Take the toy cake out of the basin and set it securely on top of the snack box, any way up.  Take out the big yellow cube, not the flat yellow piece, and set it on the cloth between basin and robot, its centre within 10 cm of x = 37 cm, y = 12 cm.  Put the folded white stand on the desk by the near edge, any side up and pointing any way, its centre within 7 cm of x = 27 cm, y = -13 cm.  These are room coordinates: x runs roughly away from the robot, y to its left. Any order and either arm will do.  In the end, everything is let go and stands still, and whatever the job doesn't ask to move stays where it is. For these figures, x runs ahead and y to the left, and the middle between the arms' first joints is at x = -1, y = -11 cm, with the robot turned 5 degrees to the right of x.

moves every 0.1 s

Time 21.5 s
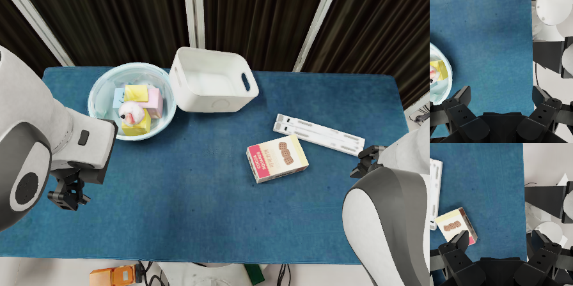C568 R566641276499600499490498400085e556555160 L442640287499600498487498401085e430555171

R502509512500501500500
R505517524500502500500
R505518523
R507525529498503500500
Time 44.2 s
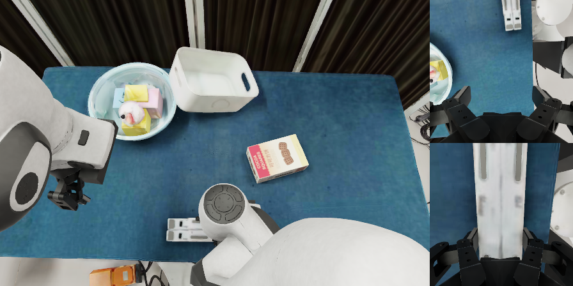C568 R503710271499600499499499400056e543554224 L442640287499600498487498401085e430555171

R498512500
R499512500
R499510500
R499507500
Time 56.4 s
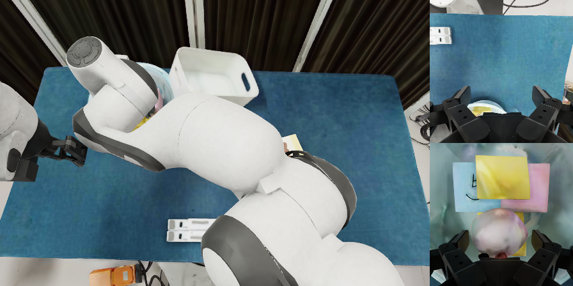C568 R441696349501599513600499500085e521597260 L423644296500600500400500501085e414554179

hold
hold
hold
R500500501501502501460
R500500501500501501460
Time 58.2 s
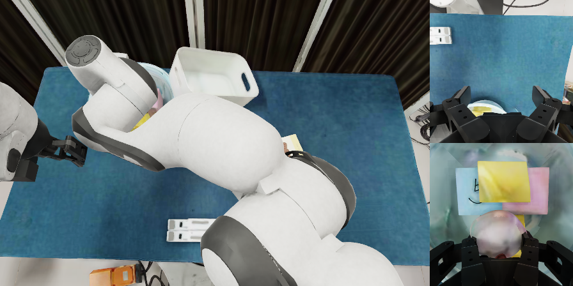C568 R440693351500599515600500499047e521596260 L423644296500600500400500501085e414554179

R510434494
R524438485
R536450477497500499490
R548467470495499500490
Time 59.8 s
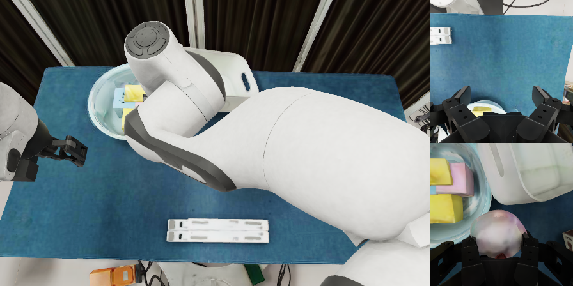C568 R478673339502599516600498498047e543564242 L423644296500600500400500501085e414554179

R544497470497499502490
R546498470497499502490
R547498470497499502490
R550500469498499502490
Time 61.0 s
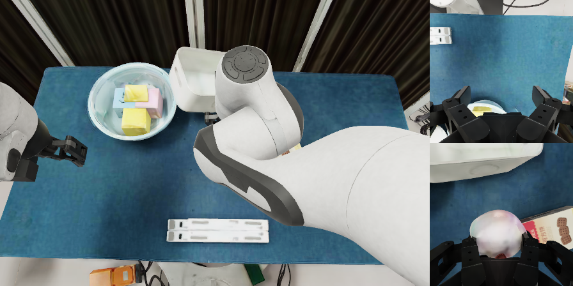C568 R513676329501599515600499500047e552554227 L423644296500600500400500501085e414554179

R544503477
R546504477
R546504477
R550505476
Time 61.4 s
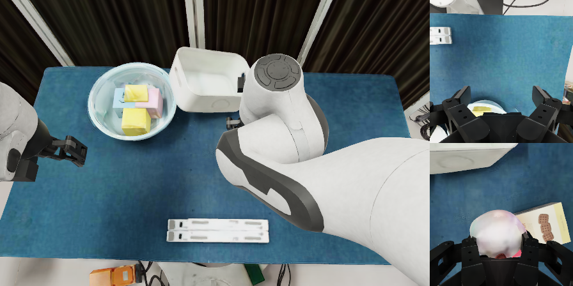C568 R525677327501599514600499500047e554552224 L423644296500600500400500501085e414554179

R543504477
R543508477
R542513477
R545517477
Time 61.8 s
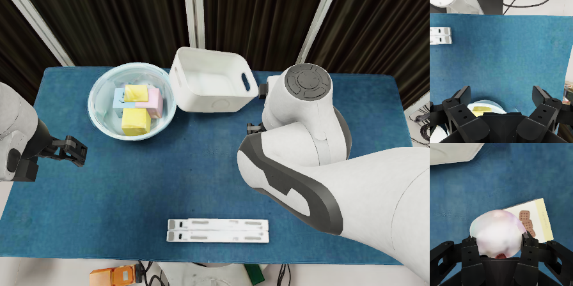C568 R537681324501599514600499500047e556552223 L423644296500600500400500501085e414554179

R537515478
R527523481
R516529484
R510534486
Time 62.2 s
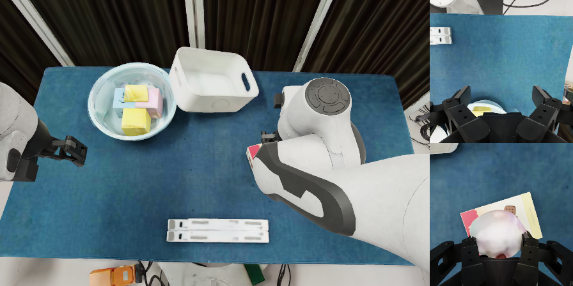C568 R544686322501599515600499499047e558552224 L423644296500600500400500501085e414554179

R508532488
R508530490
R507526491
R506522492
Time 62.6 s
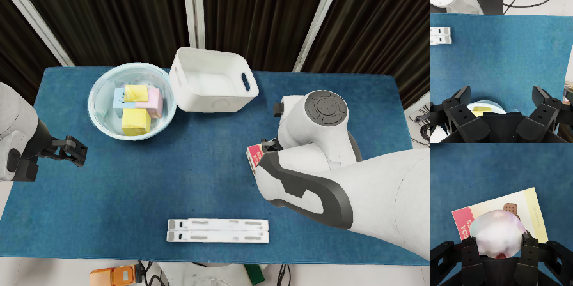C568 R545693321500599514600500500047e559554229 L423644296500600500400500501085e414554179

R504518492
R504516492
R504514493
R504513493
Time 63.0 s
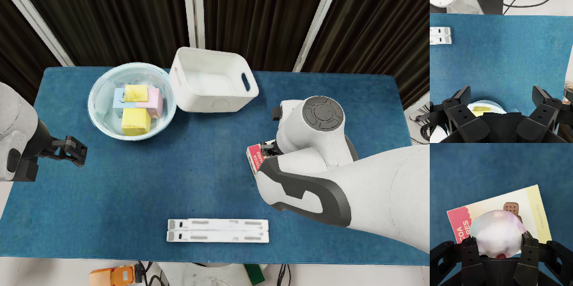C568 R545698320500599514600500501047e560556232 L423644296500600500400500501085e414554179

R504513494
R504513494
R504510494
R504507494
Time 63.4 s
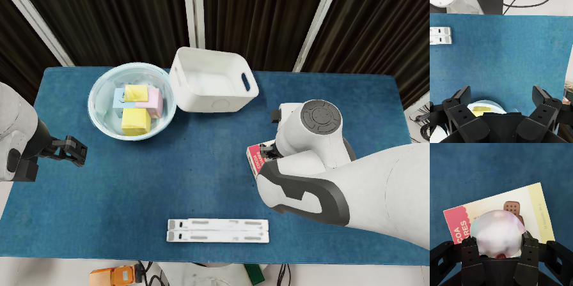C568 R545700320499599514600500501047e560557234 L423644296500600500400500501085e414554179

R504505495
R504504495
R504504495
R504504495
R504504495
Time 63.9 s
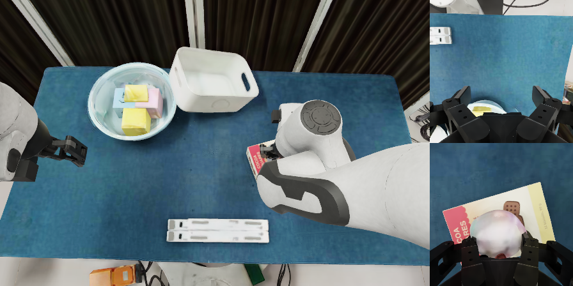C568 R545700320500599514600500500047e560557234 L423644296500600500400500501085e414554179

R504504495
R504503495
R503503495
R502502495
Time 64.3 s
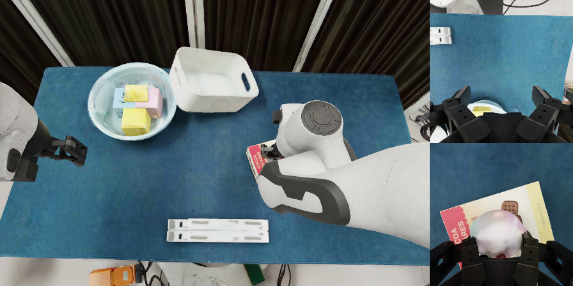C568 R546701320500599514600500499047e560557234 L423644296500600500400500501085e414554179

R502502495
R501502495
R501502495
R501502495
R501502495
R501502495
R501502495
R501502495
R501501495
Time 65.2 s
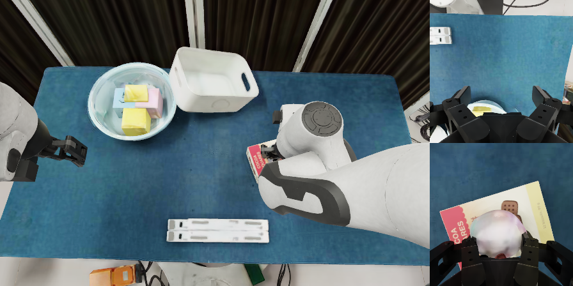C568 R546701320500599515600500499047e560557234 L423644296500600500400500501085e414554179

R501501496
R501501496499500500538
R501501496499500500538
R501501496499500500538
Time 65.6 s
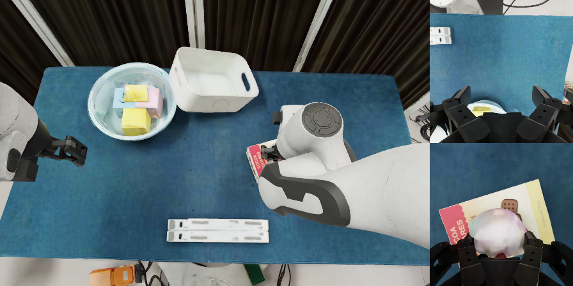C568 R546702319500599514600500499061e560557234 L423644296500600500400500501085e414554179

R501500498499500500530
R500497503500500500519
R500495505501500500507
R500495505
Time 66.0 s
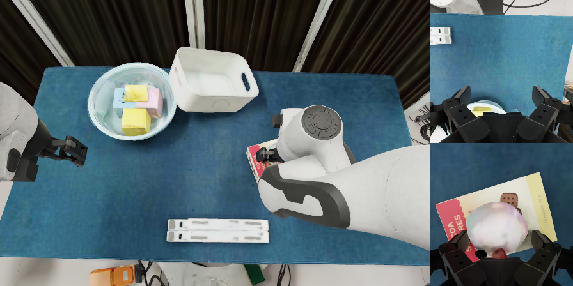C568 R546702318500599513600500499085e560557234 L423644296500600500400500501085e414554179

R500495505
R500495505
R500495505
R500495505
R500495505
R500495505
R500481504 L503507511
R500467503 L507515521
R500468500 L507515522
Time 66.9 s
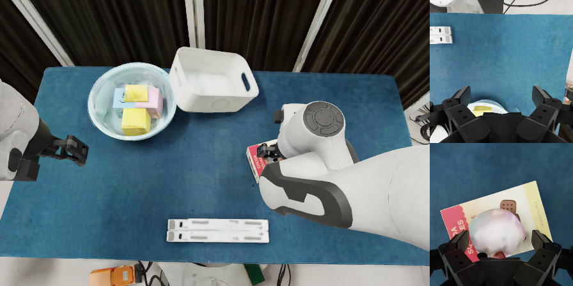C568 R546698320500599515600500499085e560556232 L424645297500600500400500502085e414554180

R500460497 L510523532
R499456494 L511528540
R498453492 L513531546
R498456492 L514534551498497500500
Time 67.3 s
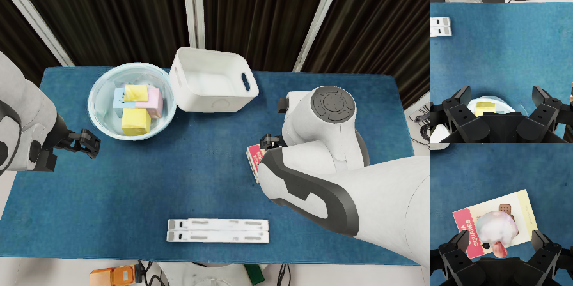C568 R547686321501599516600499498085e558552223 L427651304500600501400500503085e416551189

R497461492 L514535553498497500500
R497467492 L514535555498497501500
R496480493497499501500 L509527544
R495489493497499502500 L508527544
